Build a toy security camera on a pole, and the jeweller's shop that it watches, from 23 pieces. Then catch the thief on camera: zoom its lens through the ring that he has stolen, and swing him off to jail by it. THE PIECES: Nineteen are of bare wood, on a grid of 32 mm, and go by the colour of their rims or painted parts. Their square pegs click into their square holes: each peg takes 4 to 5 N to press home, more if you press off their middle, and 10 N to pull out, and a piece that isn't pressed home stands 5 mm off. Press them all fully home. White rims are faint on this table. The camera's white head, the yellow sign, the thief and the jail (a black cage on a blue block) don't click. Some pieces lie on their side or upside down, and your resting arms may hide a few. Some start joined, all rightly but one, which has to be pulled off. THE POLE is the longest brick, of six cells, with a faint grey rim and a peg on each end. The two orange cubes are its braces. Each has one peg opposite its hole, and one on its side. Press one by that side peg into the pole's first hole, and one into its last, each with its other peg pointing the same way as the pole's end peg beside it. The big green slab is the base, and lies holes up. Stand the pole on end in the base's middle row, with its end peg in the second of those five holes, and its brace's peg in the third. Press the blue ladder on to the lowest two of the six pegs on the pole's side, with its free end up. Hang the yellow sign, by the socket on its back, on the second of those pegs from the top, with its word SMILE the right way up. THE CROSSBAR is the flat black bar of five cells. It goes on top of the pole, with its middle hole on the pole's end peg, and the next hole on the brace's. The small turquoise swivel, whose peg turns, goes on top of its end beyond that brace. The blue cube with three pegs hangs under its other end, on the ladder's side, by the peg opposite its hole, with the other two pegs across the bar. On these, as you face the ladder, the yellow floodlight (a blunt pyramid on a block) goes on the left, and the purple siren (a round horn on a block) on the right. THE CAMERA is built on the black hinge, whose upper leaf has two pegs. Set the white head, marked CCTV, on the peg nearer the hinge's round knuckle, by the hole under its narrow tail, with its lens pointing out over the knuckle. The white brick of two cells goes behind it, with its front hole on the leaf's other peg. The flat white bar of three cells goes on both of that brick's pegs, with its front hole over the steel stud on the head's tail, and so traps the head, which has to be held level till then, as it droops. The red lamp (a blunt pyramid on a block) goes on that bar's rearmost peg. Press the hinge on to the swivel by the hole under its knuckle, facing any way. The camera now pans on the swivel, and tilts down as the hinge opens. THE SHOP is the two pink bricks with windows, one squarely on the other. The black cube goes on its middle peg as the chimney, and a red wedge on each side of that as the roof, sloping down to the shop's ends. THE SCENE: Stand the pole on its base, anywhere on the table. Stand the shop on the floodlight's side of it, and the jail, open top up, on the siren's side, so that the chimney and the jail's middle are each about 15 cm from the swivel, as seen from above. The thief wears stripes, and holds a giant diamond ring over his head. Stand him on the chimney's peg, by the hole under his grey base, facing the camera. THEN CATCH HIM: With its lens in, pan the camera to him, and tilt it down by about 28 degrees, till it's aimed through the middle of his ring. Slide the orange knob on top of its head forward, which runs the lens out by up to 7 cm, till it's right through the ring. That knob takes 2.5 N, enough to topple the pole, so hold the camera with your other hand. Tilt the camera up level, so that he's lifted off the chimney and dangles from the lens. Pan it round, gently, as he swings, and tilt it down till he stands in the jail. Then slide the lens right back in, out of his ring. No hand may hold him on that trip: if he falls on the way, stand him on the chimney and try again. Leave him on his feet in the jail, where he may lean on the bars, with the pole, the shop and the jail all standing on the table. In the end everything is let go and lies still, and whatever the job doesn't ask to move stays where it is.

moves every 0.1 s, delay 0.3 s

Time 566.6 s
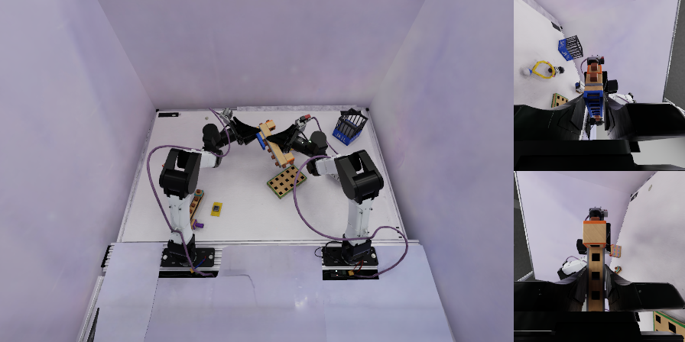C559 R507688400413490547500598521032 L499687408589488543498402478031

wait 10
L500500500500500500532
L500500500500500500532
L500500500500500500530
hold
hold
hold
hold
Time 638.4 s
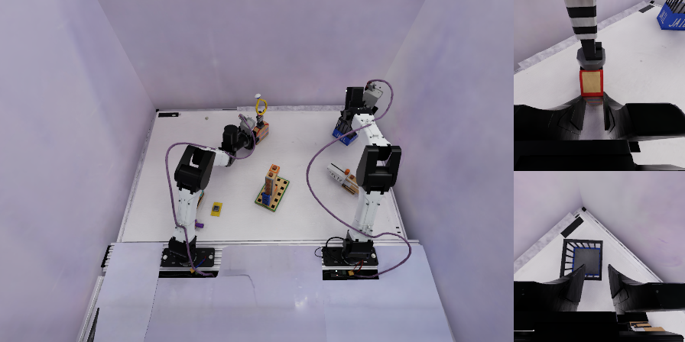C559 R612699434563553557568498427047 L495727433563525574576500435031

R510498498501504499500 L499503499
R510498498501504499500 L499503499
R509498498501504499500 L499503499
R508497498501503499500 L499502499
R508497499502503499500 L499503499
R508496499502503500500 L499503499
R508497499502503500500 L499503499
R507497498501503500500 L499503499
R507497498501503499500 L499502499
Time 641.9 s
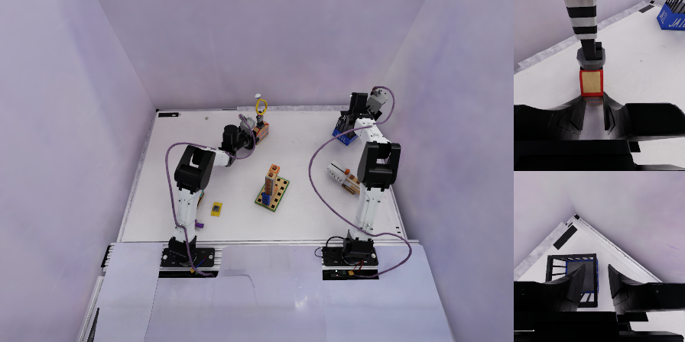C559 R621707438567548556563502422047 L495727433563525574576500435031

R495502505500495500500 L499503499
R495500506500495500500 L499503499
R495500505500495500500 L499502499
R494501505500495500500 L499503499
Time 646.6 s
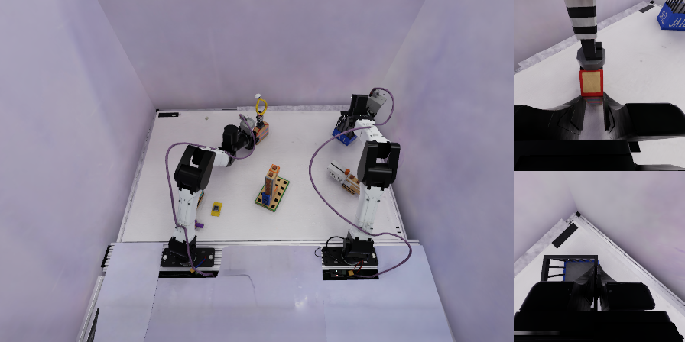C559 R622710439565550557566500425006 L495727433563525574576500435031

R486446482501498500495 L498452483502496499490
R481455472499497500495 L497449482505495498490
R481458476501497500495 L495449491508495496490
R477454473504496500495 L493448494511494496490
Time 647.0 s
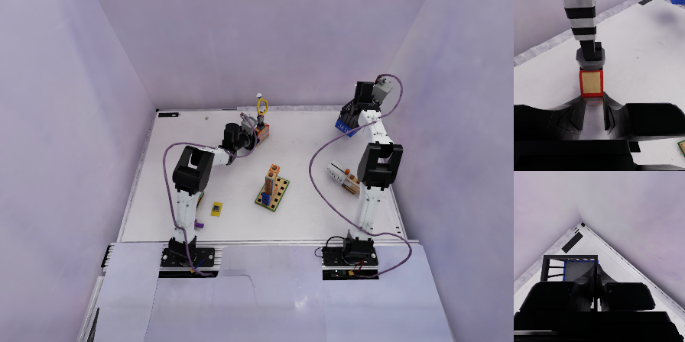C559 R622696441565548558566501425006 L496726431562532572576498435031

R475456470505495500495 L492447495513493495490
R473460464504494500495 L491445492513493495490
R477464471504495500495 L493444497514493494490
R476465471505495500495 L493443498515493494490
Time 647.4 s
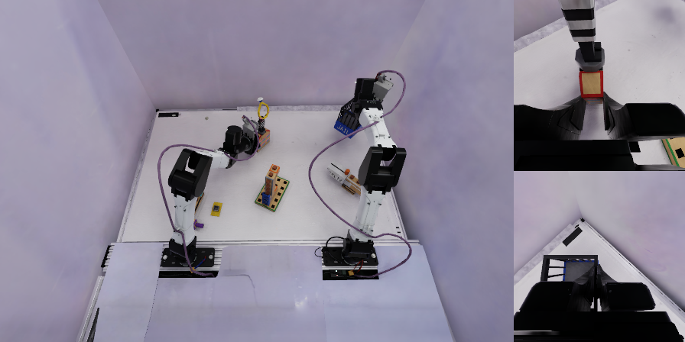C559 R617689434564551558568498427006 L496725421560539570577496437031

R477468469505495500495 L492442498516493494490
R475472461503494500495 L491441495516492494490
R479473469504495500495 L492441500517493493490
R477472469505494500495 L493440501517492493490
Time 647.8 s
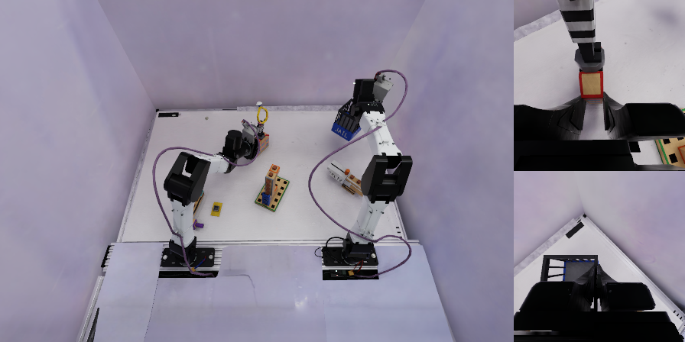C559 R611682425561551561571498430006 L495725414557542571579496439031

R475475469505493500495 L492440500518492492490
R471481463503492500495 L490439497518492492490
R475481471504493500495 L492439501519493492490
R474482471504492501495 L492439503519492491490
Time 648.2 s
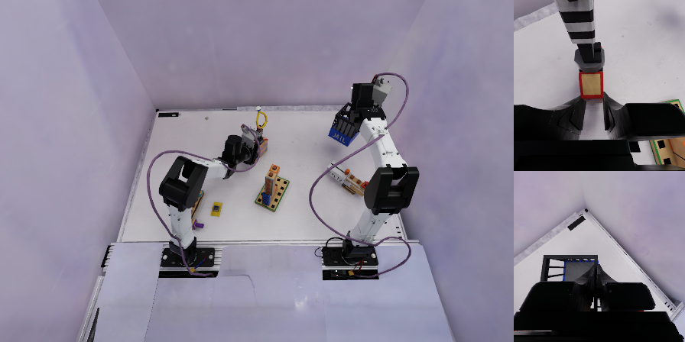C559 R604677415558551564575498434006 L494725407554544571581496441031

R474485469504491501495 L492439503520492491490
R470490464502489501495 L490439499520491491490
R474490471502490500495 L492439504520492491490
R476489470503490501495 L491439504520492490490
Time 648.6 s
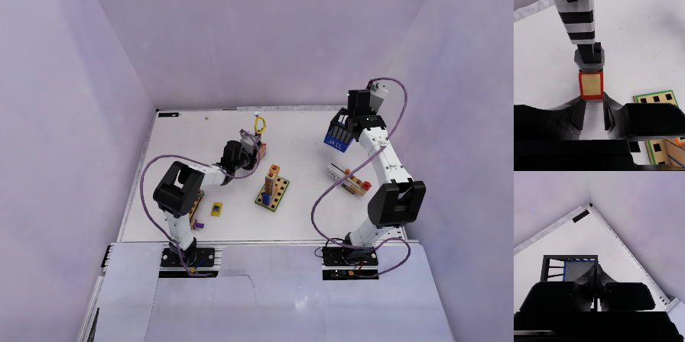C559 R598674407553551568579498439006 L492725401552546572582497443031

R477493468503490500495 L491440504521492490490
R474499462502489500495 L489440500521491490490
R478497469502490501495 L492440505521492490490
R480497469503490501495 L492441506521492490490
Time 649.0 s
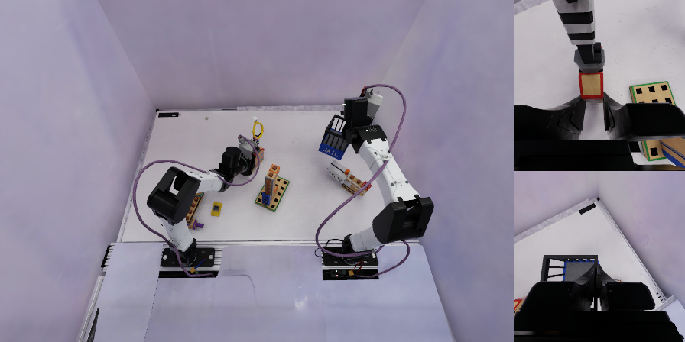C559 R589673396546551573585498448006 L490725393549547574584498446031

R482501468502490501495 L491442506521491489490
R478508461501488500495 L488443502521491489490
R481504469501489501495 L491444506521491489490
R482510473502489501495 L490446506521491489490
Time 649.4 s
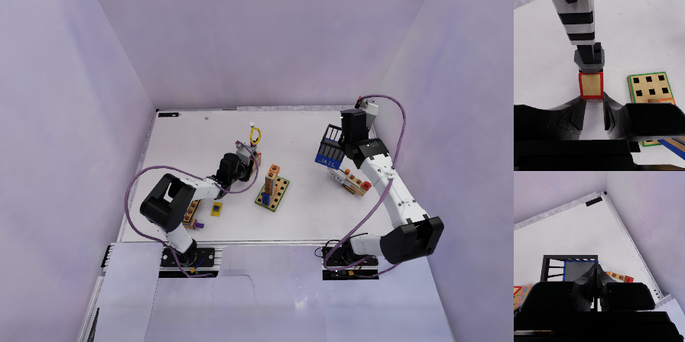C559 R583673386538551577590499456006 L487725386546547575585499448031

R482518476501488501495 L490449505521491489490
R478527476500486500495 L488451501521491489490
R476530489502486501495 L488458502520491489490
R476529503505487502495 L490464505520491489490
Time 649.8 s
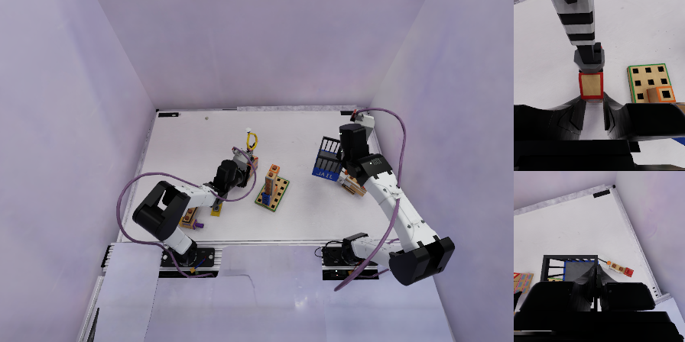C559 R578676375530552580594498467006 L484725380543547577587500451031

R479524512506490503495 L492466510519491489490
R479525515506490503495 L493471513518492490490
R479521517507491504495 L494475515516493490490
R481516516507492504495 L495475516515493491490
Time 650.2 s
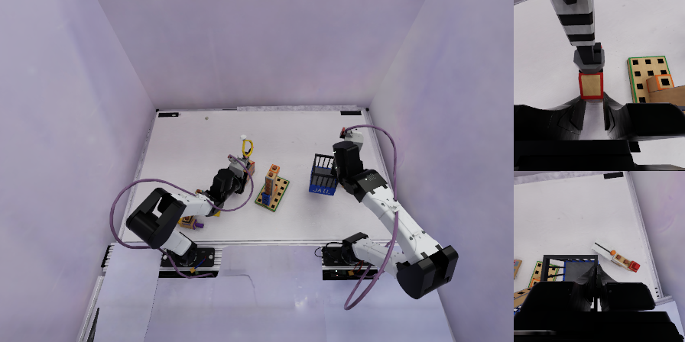C559 R573689368521556581598495479006 L481726375542543580588501453031

R484516513507494503495 L495477516514494492490
R486513512507495503495 L495479515512494493490
R488512511507496503495 L495481514511494494490
R490511510506497503495 L494482513510494495490
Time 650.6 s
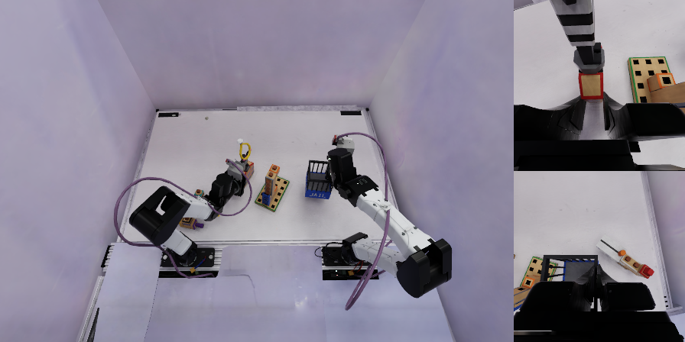C559 R570698370515556581599495486006 L480727374541538583589500455031

R491508509506497503495 L494484511509495495490
R491505508506498503495 L493485511509495495490
R492504508506498503495 L493486511508495496490
R492502507505498503495 L493486510508495496490
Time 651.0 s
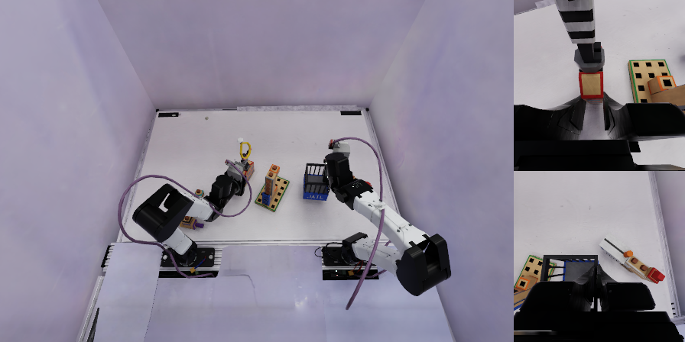C559 R568704371513555582599495488006 L481727375541535584590500456031

R494503507505498503495 L493486509507495497490
R494504506504498502495 L493486509507495497490
R494505505504499502495 L493486509506495497490
R495503505504499502495 L493486509506496497490
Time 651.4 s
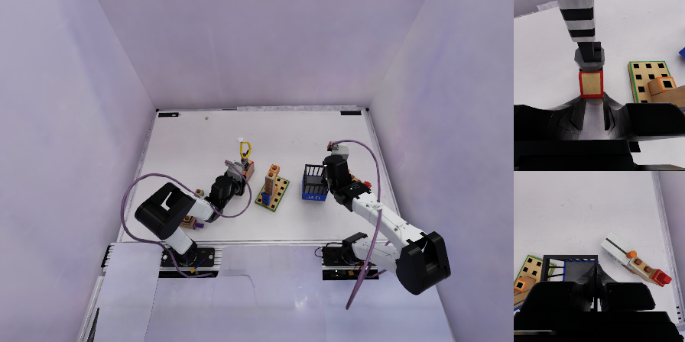C559 R568706371512554583599496489006 L481727375542533585590500456031

R495501505504499502495 L493486509506496497490
R495498506505499503495 L493486509506496497490
R495497506505499503495 L493486509506496497490
R495497505504499502495 L493486509506496497490
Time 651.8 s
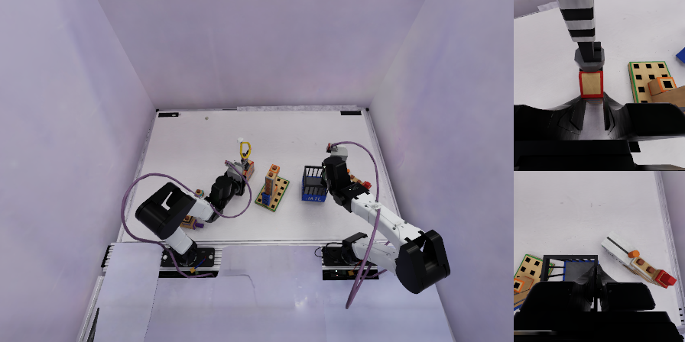C559 R568709371511555583599496489006 L481727375541533585590500456031

R495497505504499502495 L493486509506496497490
R495497505504499502495 L494486508506496497490
R496497505504499502495 L495487508506496497490
R495497505504499502495 L495487508506497497490
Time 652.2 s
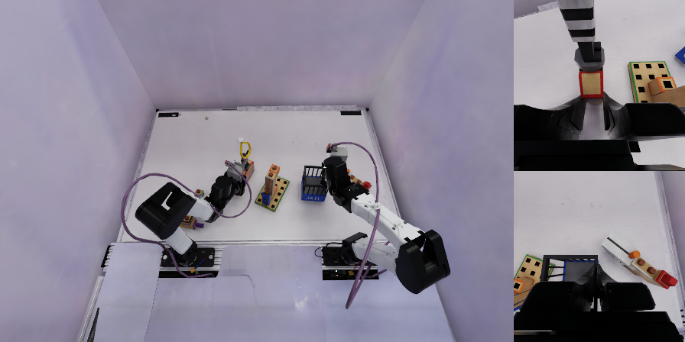C559 R568709371511554584599496489006 L481727375541533585590500456031

R495497505504499502495 L495487508505497497490
R495497504504499502495 L495487508505497497490
R496497504504499502495 L496487508505497498490
R496497504504499502495 L495487508505497498490
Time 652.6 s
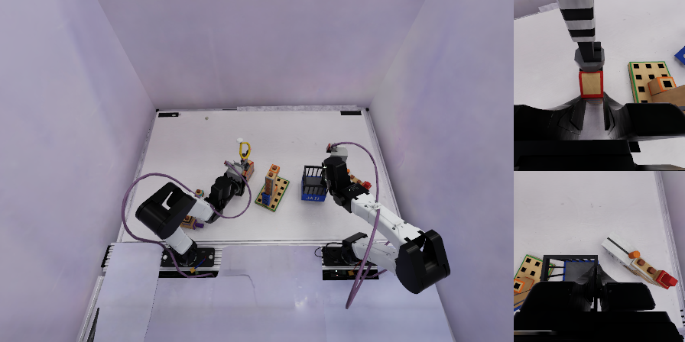C559 R568709371511554584599496489006 L481727375541532585590500456031

R495497504504499502495 L495487508505497498490
R495497504504499502495 L496487508505497497490
R495497504504499502495 L496487508505496497490
R495497504504499502495 L496487508505496497490
R496498504504499502495 L495487508505497498490
R496497504503500502495 L495487508505497498490
R497497504503500502495 L495487508505496498490
R497497503 L496487508505496497490
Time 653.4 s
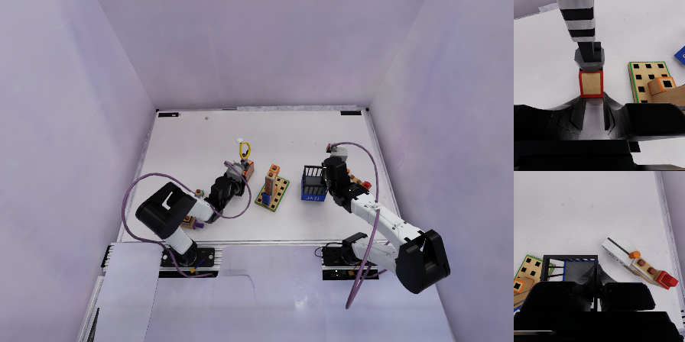C559 R567709372511553584599497490006 L481727375541532585590500456031

R498497503 L496487508505497497490
R498498502 L495487508505497498490
R498498502 L495487508505497498490
R498498502 L496487508505497498490
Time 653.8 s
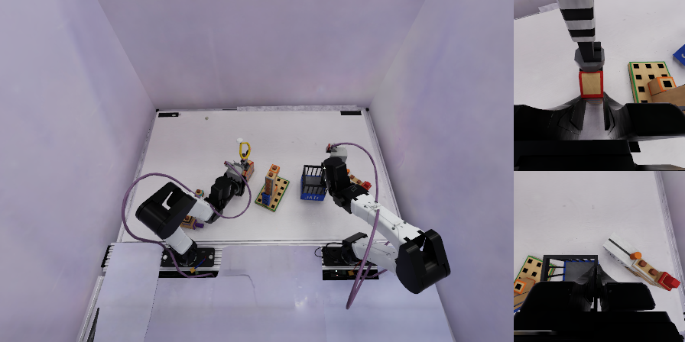C559 R567708372510552585599497490006 L481727375541532585590500456031

R498498503 L495485509505496497490
R497498504 L494483511505496497490
R496499504 L493483512505497497490
R495500505 L491483514505497498490
R496501505 L492485514505497498490
R497502504 L493487513505497498490
R498503504 L495490512505497498490
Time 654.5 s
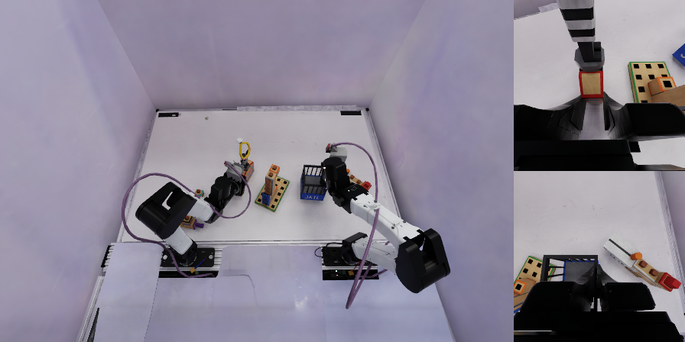C559 R567709372510552585599497490006 L480727375542532585590500456031

R499505503 L496493511505497498490
R499505502 L496495511505497498490
R499504502 L496498509505497499490
R499504501 L495499508504498499490
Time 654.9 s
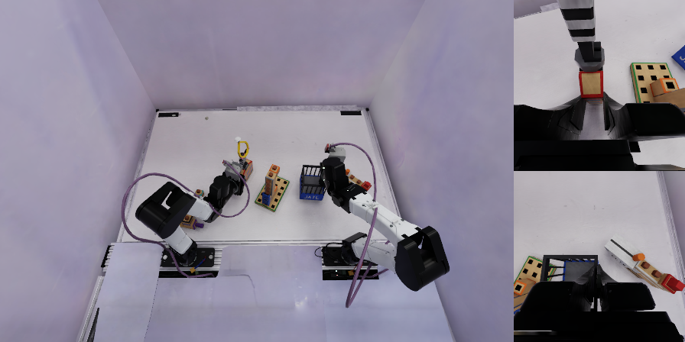C559 R566710373509552585600498490006 L479727376541531586590499457031

R500505501 L495500506503498500490
R500505500 L494501505
R500505500 L494501504
R500504500 L494501504
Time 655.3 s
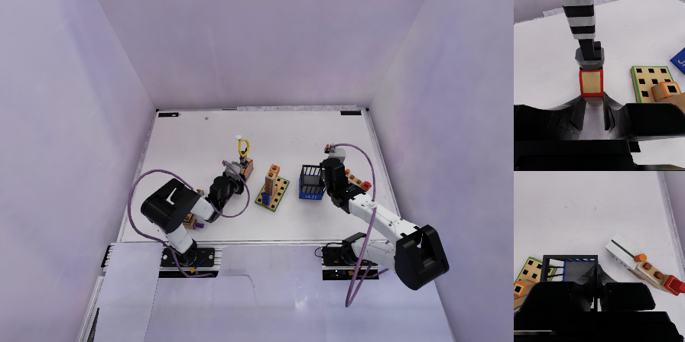C559 R566710373509551586600498490006 L480727377541528587590498457031

R500504499 L494501504
R501504499 L494501504
R501504499 L494501504
R501504499 L494501504
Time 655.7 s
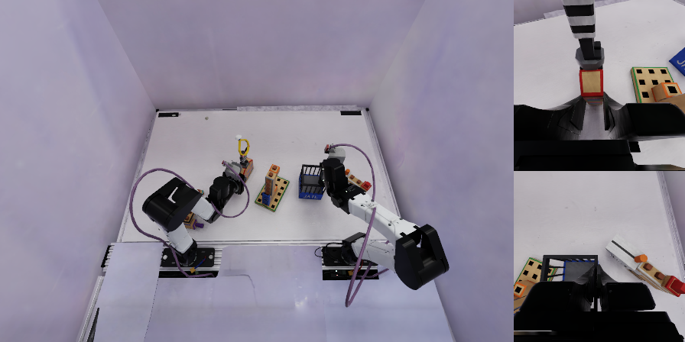C559 R566710374509550586600499490006 L480727378541527587591498458031

R501504499 L494501504
R501504499 L494501504
R500504499 L494501504
R501504499 L494501504
R501504499 L494501504
R501504498 L494501504
R501504498 L494501504
R501504498 L494501504
R501504498 L494501504
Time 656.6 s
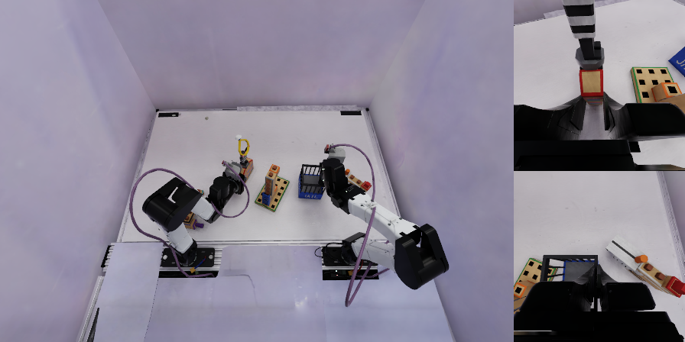C559 R565710374509550586600499490006 L480727378541527587591498458031

R501504498 L494501504
R501504498 L494501504
R501504498 L494501504
R501503498 L494501504
R501503498 L494501503
R501503498 L494501504
R501503498 L494501504
R501503498 L494501504
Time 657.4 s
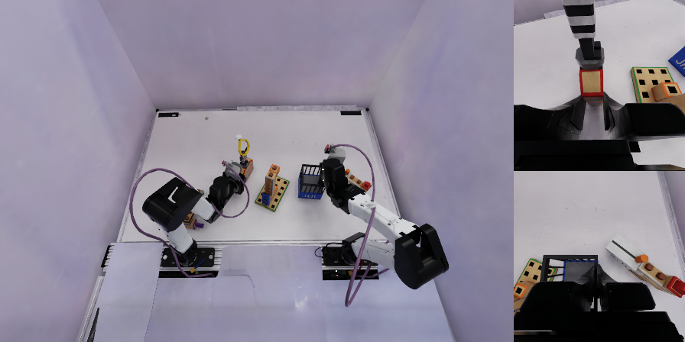C559 R565711374509550586599500490006 L480727378541527587591498458031

R501503498 L494501504
R500501499 L497501502500499501490
R500500500500500500495 L499500500500500500490
R500500500500500500540 L499500501500500500540
R500500500500500500540 L499500501500500500540
R500499500500500500533 L499500501500500500537
R500497501 L500494503
R500495501 L502488505504500498500
